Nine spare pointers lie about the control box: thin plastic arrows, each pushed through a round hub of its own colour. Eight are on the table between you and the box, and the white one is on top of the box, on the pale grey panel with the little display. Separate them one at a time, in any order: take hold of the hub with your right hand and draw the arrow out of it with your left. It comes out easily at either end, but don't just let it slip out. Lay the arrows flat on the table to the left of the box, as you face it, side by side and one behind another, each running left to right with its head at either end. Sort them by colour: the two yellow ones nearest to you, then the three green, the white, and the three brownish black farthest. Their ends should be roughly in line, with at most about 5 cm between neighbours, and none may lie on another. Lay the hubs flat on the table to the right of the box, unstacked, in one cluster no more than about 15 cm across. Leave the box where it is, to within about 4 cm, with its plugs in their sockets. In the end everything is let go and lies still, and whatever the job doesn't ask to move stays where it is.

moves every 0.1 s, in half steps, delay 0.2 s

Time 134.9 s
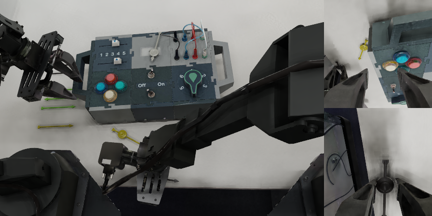C563 R475675291482598502517501599022 L436641333541591493518500598039

R502502499500500500494
R503502501500500500495
R504504500499500498507
R500488500
R498474501
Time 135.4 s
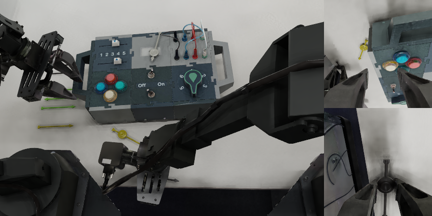C563 R476675291482598502517501599020 L436641333541591493518500598039

R510450513500504496500
R515426526499508494500
R516428530499510494500
R527436542498514489500
R534438545496518486500
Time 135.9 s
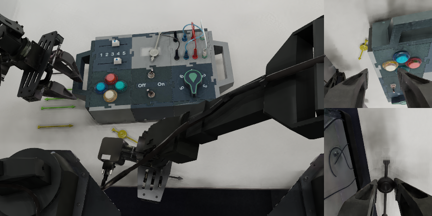C563 R479668292488599501519501598020 L436641333541591493518500598039

R529442546497518488500
R519452540498514492500
R513460534499510494500
R504470523501554497500
R496478516502598499500
